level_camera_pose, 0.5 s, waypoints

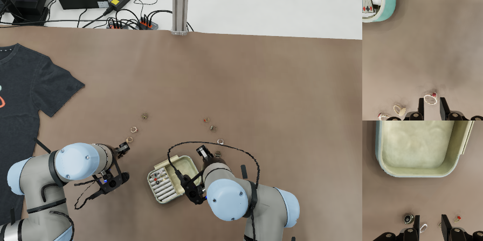R 111 772 211, 0 84 55, -58 -44 68, 30. L -193 804 219, 6 96 29, -84 20 -50, 23. Camera 844, 2 92 40, 100 -3 0
R528693303500584555442456568030 L452701305506596529416520450023

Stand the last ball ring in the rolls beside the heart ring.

R532697305507585552418475552031 L451701305502592539405514473023
